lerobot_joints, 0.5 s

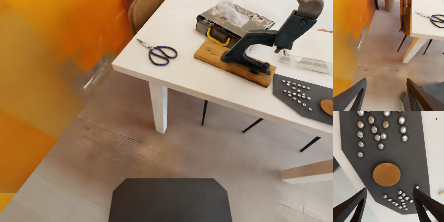R joints -96 81 110 -92 -79 38 73, 451 -475 64, 0 -1 -100, 75 -66 1, 73. L joints -30 -59 47 127 77 0 -68, 419 409 172, 72 -20 -66, -25 -97 2, 64. Torso joints 140. Base. Camera 218 23 383, 50 0 -87, 0 -100 0
{"right_j1.pos": -96.0, "right_j2.pos": 81.4, "right_j3.pos": 109.6, "right_j4.pos": -91.6, "right_j5.pos": -79.3, "right_j6.pos": 37.6, "right_j7.pos": 72.5, "right_grip.pos": 73, "left_j1.pos": -29.7, "left_j2.pos": -59.2, "left_j3.pos": 47.4, "left_j4.pos": 127.0, "left_j5.pos": 76.6, "left_j6.pos": -0.2, "left_j7.pos": -67.7, "left_grip.pos": 64, "t1.pos": 140.0, "forward.pos": 0.0, "left.pos": 0.0, "turn_left.pos": 0.0}

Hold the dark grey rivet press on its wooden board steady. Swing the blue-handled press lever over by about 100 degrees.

{"right_j1.pos": -98.5, "right_j2.pos": 84.3, "right_j3.pos": 107.0, "right_j4.pos": -100.8, "right_j5.pos": -76.6, "right_j6.pos": 30.5, "right_j7.pos": 70.0, "right_grip.pos": 74, "left_j1.pos": -26.6, "left_j2.pos": -63.6, "left_j3.pos": 36.9, "left_j4.pos": 131.5, "left_j5.pos": 76.2, "left_j6.pos": 5.6, "left_j7.pos": -60.5, "left_grip.pos": 64, "t1.pos": 140.0, "forward.pos": 0.0, "left.pos": 0.0, "turn_left.pos": 0.0}
